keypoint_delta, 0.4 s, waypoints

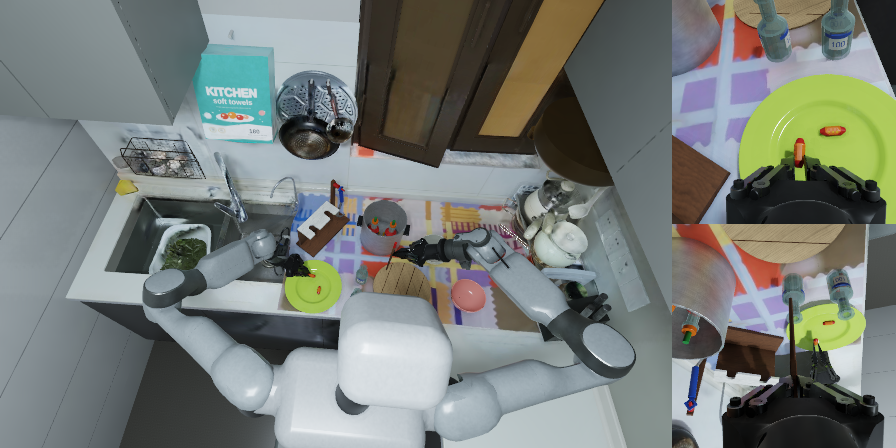R 220 1072 543, -72 64 26, -34 0 -94, 7. L -83 1301 566, 55 84 0, -17 12 -98, 12. Camera 1349, 2 85 52, 100 -2 0

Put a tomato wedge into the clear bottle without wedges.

R500500500497500493502500507 L602455470542465570540451539
